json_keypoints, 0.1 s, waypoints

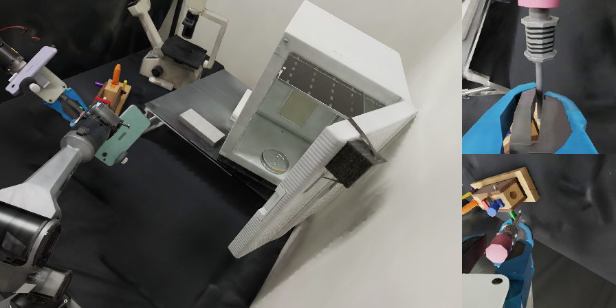R 327 -12 217, 44 55 -71, -85 -2 -53, 42. L 375 44 146, 39 -73 -56, -84 -3 -55, 5. Camera -174 -509 867, 74 13 -66, 47 -80 37
{"right": {"points": [274.8, -77.4, 303.3, 353.1, -11.1, 233.8, 301.1, -12.4, 201.1]}, "left": {"points": [327.9, 131.9, 212.6, 364.0, 43.4, 138.9, 385.2, 44.1, 152.8]}}

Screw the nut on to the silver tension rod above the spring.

{"right": {"points": [274.7, -75.5, 305.3, 354.8, -9.9, 237.2, 303.2, -11.8, 202.9]}, "left": {"points": [327.0, 132.2, 212.8, 366.5, 44.1, 140.9, 383.1, 44.8, 151.9]}}
